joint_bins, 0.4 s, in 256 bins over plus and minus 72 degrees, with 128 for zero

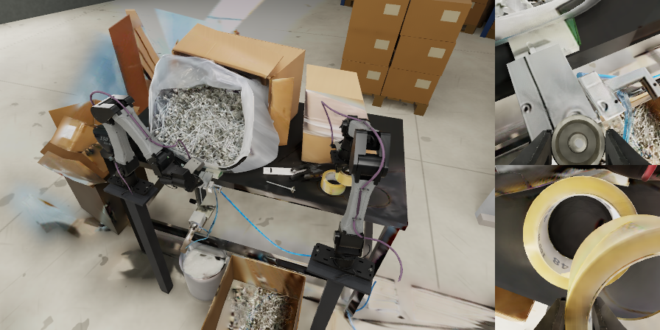R joints 15 104 81 -58 -3 -15, 353 -348 124, 13 8 -99, 51 -86 0, 15. L joints -94 91 39 -26 -46 -71, 103 176 73, 71 -21 -67, -30 -95 -2, 31. Camera -636 -385 977, 68 31 -67, 41 -91 0

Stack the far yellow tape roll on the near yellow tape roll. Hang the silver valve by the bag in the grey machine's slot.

136 133 128 133 129 135 0 133 129 124 138 130 135 60
